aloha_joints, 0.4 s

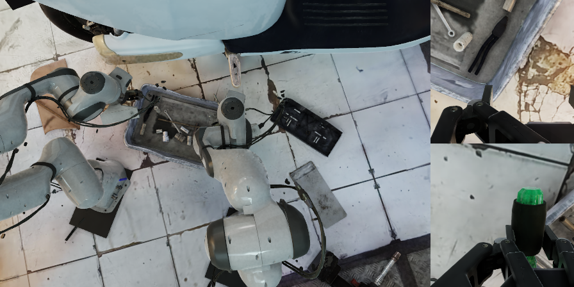R joints 18 -5 11 -156 4 157 -22, 375 -95 106, 8 6 -99, -72 69 -2, 36. L joints -34 -41 45 -173 48 138 -65, 314 312 135, 12 5 -99, -51 86 -1, 89. Camera 118 -171 1338, 13 8 -99, 35 -94 -3
[-0.586, -0.714, 0.777, -3.013, 0.839, 2.414, -1.130, 1.00, 0.316, -0.083, 0.199, -2.716, 0.074, 2.734, -0.383, 0.41]

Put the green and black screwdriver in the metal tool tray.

[-0.586, -0.714, 0.777, -3.013, 0.839, 2.414, -1.130, 1.00, 0.379, -0.055, 0.285, -2.650, -0.071, 2.718, -0.447, 0.00]
